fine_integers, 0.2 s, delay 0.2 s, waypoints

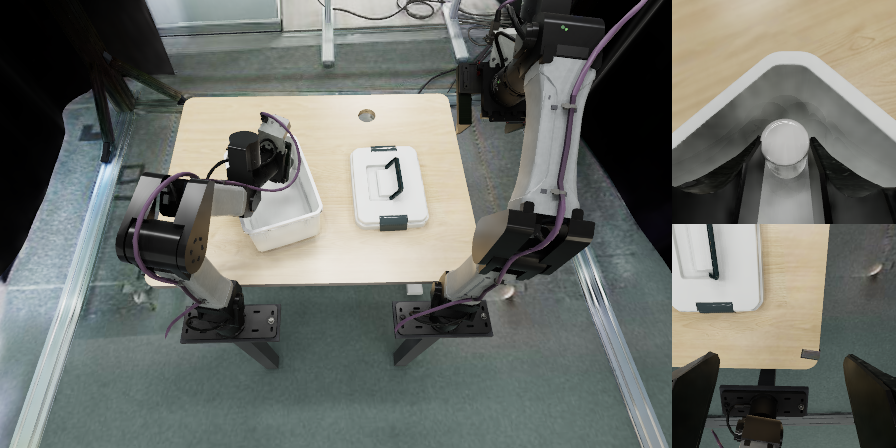R 281 -275 307, 47 1 -88, 0 -100 -1, 87. L 386 121 82, 84 -39 -38, -43 -90 -3, 30. Camera -199 8 838, 47 -1 -88, -2 -100 0
28060,-27526,30677,-30374,27,-7586,8693,38611,12137,8160,23751,-5694,15971,2970

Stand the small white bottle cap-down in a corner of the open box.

28043,-27522,30679,-30374,27,-7580,8700,38796,11703,8006,23570,-5942,16098,1908
